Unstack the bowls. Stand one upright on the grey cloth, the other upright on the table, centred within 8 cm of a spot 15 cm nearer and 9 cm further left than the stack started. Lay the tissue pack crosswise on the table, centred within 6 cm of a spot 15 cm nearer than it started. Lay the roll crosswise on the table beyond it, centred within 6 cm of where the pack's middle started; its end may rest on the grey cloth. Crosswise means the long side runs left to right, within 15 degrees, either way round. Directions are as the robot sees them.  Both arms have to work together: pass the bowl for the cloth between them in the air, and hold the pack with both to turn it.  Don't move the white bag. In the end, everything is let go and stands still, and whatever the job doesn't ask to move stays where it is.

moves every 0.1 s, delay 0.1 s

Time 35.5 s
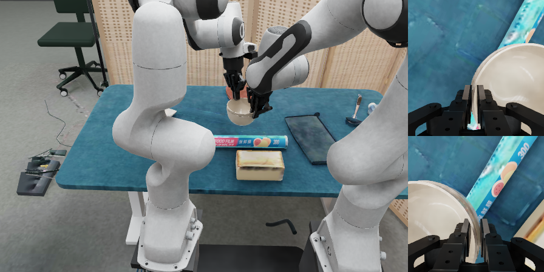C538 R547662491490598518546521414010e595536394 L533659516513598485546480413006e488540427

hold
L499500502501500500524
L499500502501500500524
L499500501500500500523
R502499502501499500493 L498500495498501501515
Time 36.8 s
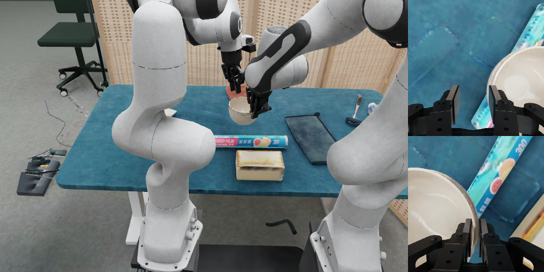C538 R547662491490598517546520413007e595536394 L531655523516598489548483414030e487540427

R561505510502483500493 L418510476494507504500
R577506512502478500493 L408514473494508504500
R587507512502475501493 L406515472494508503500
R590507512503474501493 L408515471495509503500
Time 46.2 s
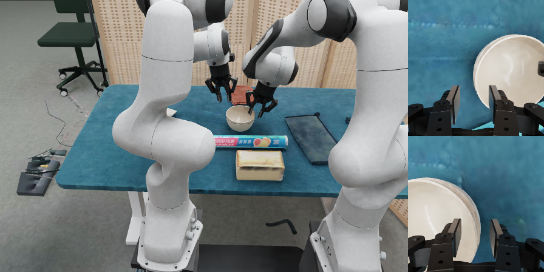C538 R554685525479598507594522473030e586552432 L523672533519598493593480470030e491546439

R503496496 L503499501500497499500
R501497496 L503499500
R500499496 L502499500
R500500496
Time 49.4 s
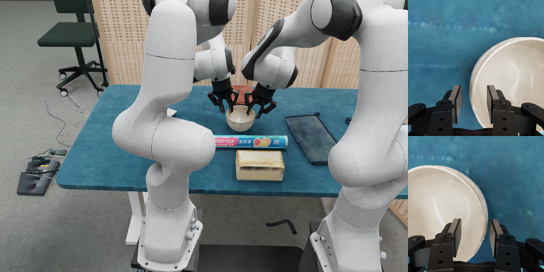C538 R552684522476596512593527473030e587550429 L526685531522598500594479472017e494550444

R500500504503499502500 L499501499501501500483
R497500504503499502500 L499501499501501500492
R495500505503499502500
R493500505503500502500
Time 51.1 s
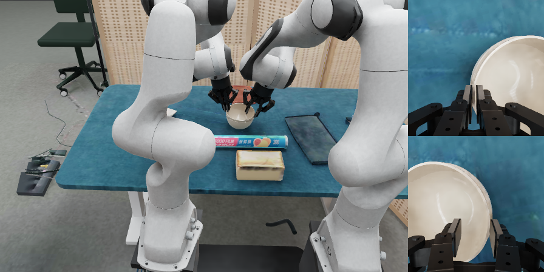C538 R550683524475596515593528474030e586550429 L526683533522597502593479471005e493549443

R498504501 L501485492
R498504501 L501487492
R499504501 L501488492497501501496
R499504501 L501489492497501501496
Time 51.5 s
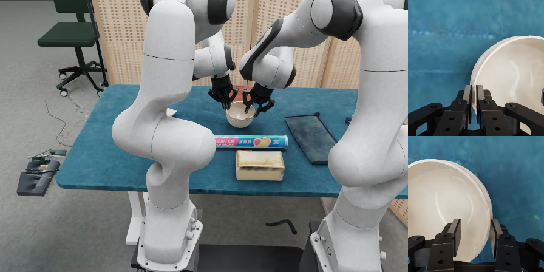C538 R549683524475596515592528474030e586550429 L526682533523597503593479471005e493548442

R499504501 L501489492497501501496
R499504501 L501489492497501501496
R499504501 L501489492497501501496
R499504501 L501489492497501501496
R499503502 L501490492
R500502502 L501492494
R500501503 L500496496
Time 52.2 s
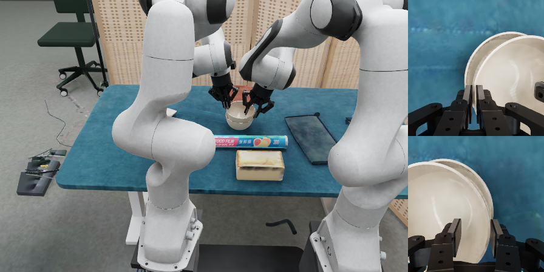C538 R549684523475596514592528474030e586550430 L526680532522597501593479470005e492548441

R500500503 L499500497
R501499503 L499503498
R501499503 L499503498
R501498504 L499503499
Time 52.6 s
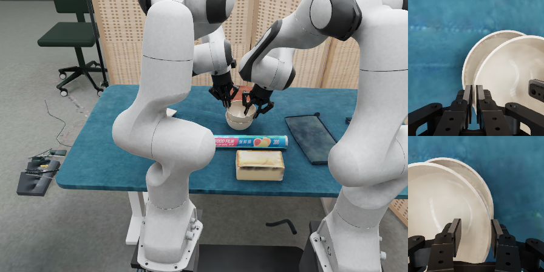C538 R549684523475596514592528473030e586551430 L526679531522598500593479470005e492547440

R501498504 L499502499
R501498504 L499502500
R501498504 L499502500
R501498504 L499502500
R501498504 L499502500
R501499503 L499502500
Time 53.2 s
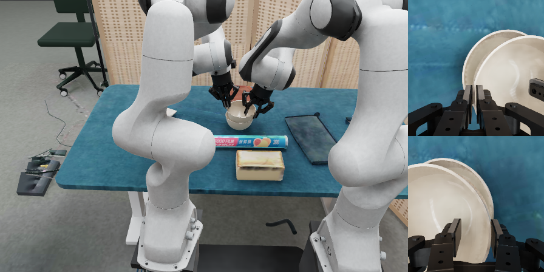C538 R549684523475596514592528474030e586551430 L526679531522598500593479470005e492547440

L500502500
hold
hold
hold
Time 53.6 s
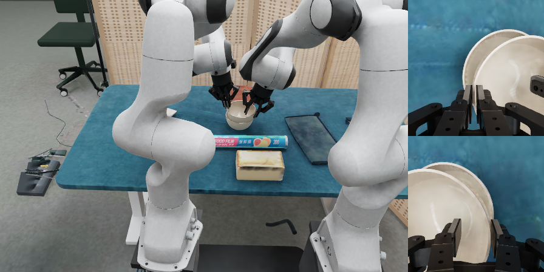C538 R549684524475596515592529474030e587550430 L526679531522598500593479471005e492547440

R500498499 L500500500
R501495499 L500498500
R504483498497500499500 L501489499499500500496
R507471497496500498500 L502479499498500500496
R512455494494500496500 L504467498497500500496
R516443492494501495500 L505457499497500499496
R516442489493502495500 L506455501497500499496
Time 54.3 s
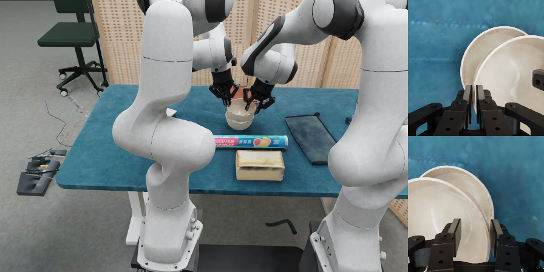C538 R551676525476596511593526475030e588548427 L526673530521598497593479471005e491545437

R515446486494502495500 L504456501497500499496
R512462485494502496500 L502467502
R510478486495502496500 L501477503
R508491487496502496500 L501488504
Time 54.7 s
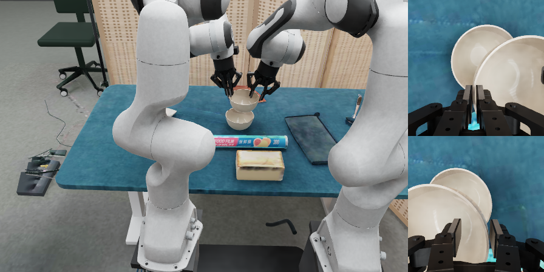C538 R553662525477597509593524474030e591544420 L528662529522597495593477471005e489543432

R507498488497502496500 L500495505
R506500489497502496470 L500498505
R506500489497502497470 L500498505
R507500490497502497475 L500498506
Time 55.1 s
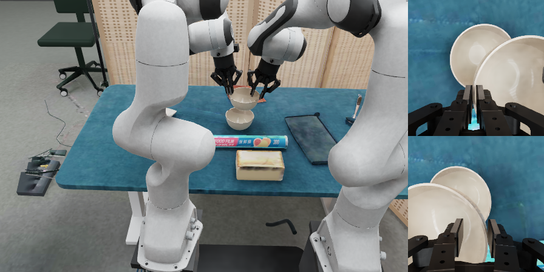C538 R554662524478597508594523474017e591544419 L527661529522597494593478472005e488542431

R504499490497502497484 L503498505
R503498491498502497491 L504498504
R503497492498502498491 L504498504
R504497492498503498492 L504498504
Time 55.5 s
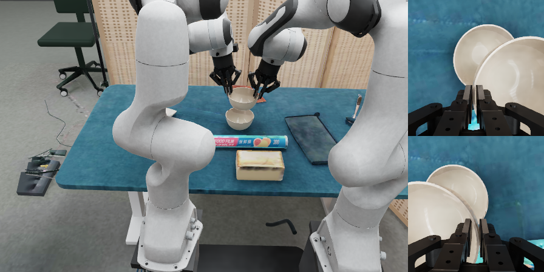C538 R554663524478597507594523475009e591544419 L527661529521598495593478471005e488542431

R504497492498503498492 L505498504
R504497492498503498492 L505498504
R504497492498503498492 L505498504
R504497492498503498492 L504498504
R504497492498503498492 L504498504
R503498493498503499492 L504499504
R502499494 L503499504
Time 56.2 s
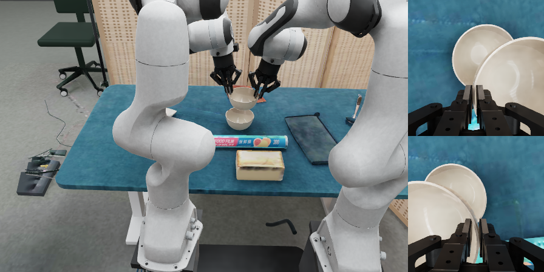C538 R555662523480598507594521474008e591543419 L527661529521598494593478471005e488542431

R502500495 L502500504
R501500495 L502500504
R501500495 L502500504
R501500495 L502500504
R501500495 L502500504
R501500495 L502500504
R501500495 L502500504
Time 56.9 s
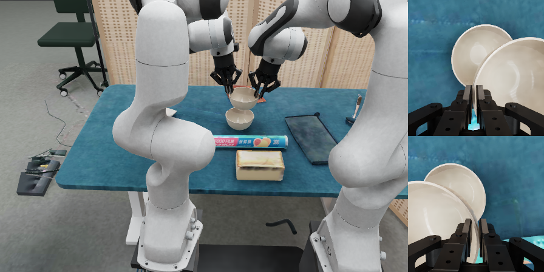C538 R555662523480598507594521473008e591543419 L527660529521598494593478471005e488542431

R501501495 L501501504
R501501496 L501501503
R501501496 L501501504
R501501497 L501501504
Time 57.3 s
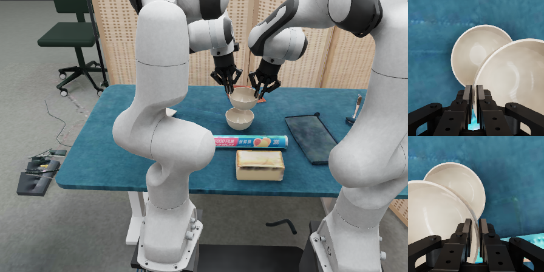C538 R555662522480598506593521471008e591543418 L527660529521598494593478471005e489542431

R501501498 L501501504
R501500498 L501501504
R501500498 L501501503
R501500498 L500500503
R501501498 L500500503
R500501498 L500500502
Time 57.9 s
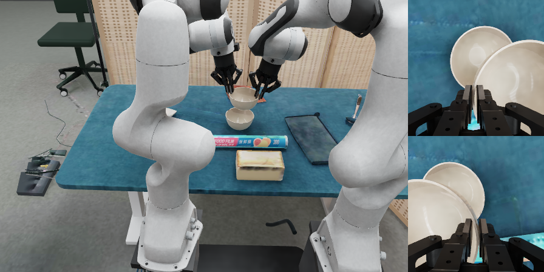C538 R555662522480598506593521471008e591543418 L528660530522597494593477471005e489542432

R500501498 L499500502
L499501502500499500525
L499501502500499500525
L499501501500499500523
R501499502501498499495 L498502499500501501515
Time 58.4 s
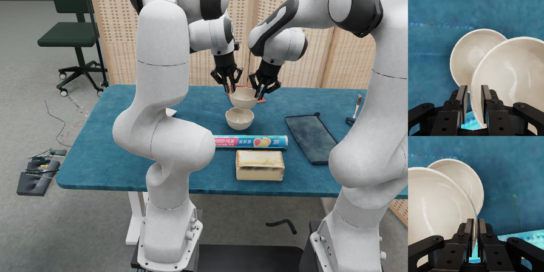C538 R555662521480598505593521470005e591543418 L528660530522597495593477473020e489542432

R501498503501498499495 L497500498500501501506
R501498503501498500495 L496497498
R500498503 L494489498
R500498503 L492482498
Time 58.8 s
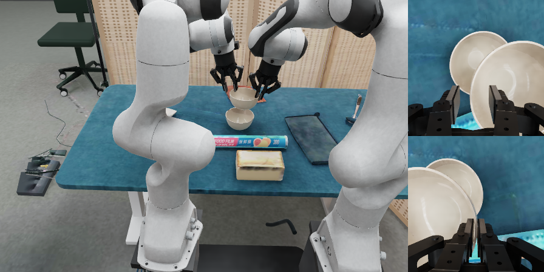C538 R555662521480598505593520471005e591543418 L528659531523597495594477474030e489542432

R503499502 L491483496
R506499501 L490485495499503501500
R524501497 L489491493499503502500
R541503492 L490495492499503502500
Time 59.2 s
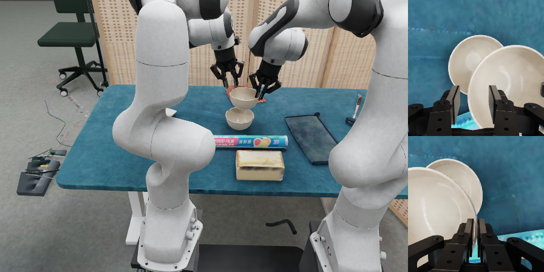C538 R556662521481598505593520470005e592543417 L529655532524597495594476474030e488542431

R563505487502498500495 L490498492500503502500
R579506482502498501495 L490499492500503502500
R587506480503498501495 L490499492500503502500
R589506478504498502495 L490499492500503502500
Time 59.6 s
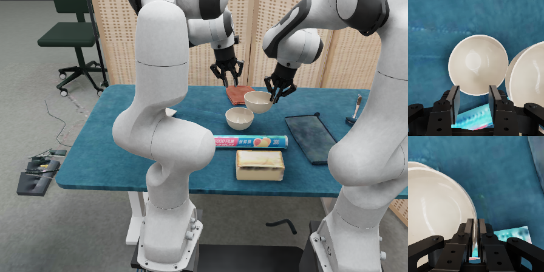C538 R573665517482598504593518469005e596541415 L529655532524597495594476474030e488542431

R587506479504498502495 L489506493500503502500
R585507479505497502495 L489512494500503502500
R584511480505497501495 L489525497500503502500
R584516481505497501495 L489536501500503502500
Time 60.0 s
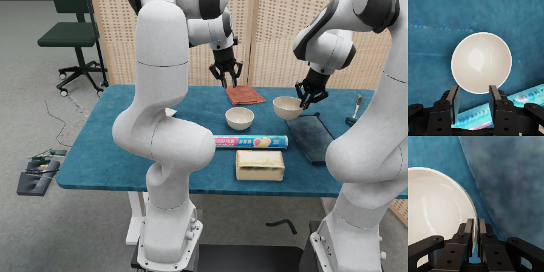C538 R604667509481598504593519469005e603539410 L527656531523597494594477474030e488542432

R576523484505497501495 L490546506501502502500
R568528488504497501495 L490553510502502502500
R547532495504497500495 L492552512502502501500
R530535501503497499495 L494548512503502500500
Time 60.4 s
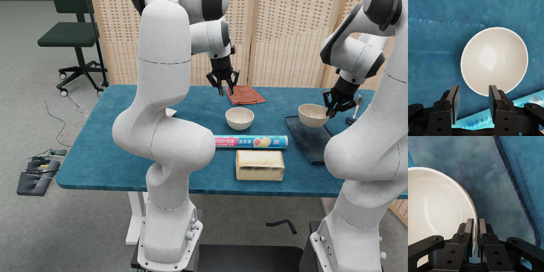C538 R625673502480598506593521469005e606540411 L524668532520598492594479474030e490545437

R515537506503497499495 L497535510503502500500
R507537509503497499495 L499524509503502500500
R505534510503497499495 L501513508503502499500
R505531510503497499495 L503507508503502499500
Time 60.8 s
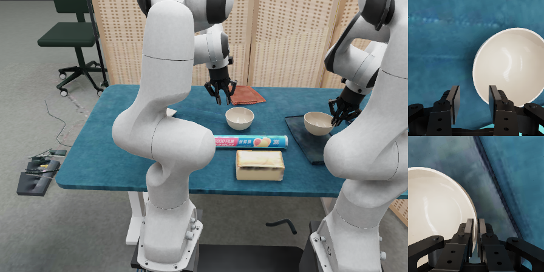C538 R627681501479598506593522469005e607542416 L522676532519598492594480474030e491548441

R505523510502497499495 L503504508503502498500
R506517510503498499495 L503504508503501499500
R507511512503498499495 L503505507503501499500
R507507512503498499495 L502505506503501499500
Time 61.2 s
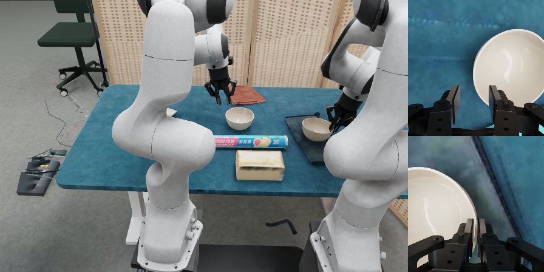C538 R627686500480598506593521469005e607543420 L522676533519598492594480474030e492548442

R507506512503497499495 L502505506502501499500
R507505512503497499495 L502506506502501499500
R507505512503497499495 L502506506502501499500
R507506511503498499495 L502506506502501499500
R507506511503498499495 L502506506502501499500
R507506511503498499495 L502506506502501499500
R506506511503498499495 L502505506502502499500
R506506511503498499495 L502504505
